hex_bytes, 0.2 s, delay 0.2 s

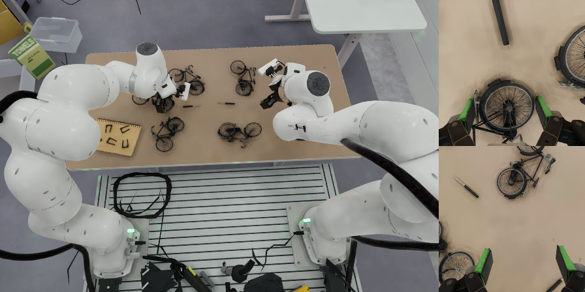R 203 910 630, -20 86 48, 75 -18 63, 81. L -240 1022 664, -1 100 2, -14 2 -99, 77. Camera 1028, 0 91 41, 100 0 0

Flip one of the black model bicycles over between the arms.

8008008008008008000008007F68047F67FC7FD001
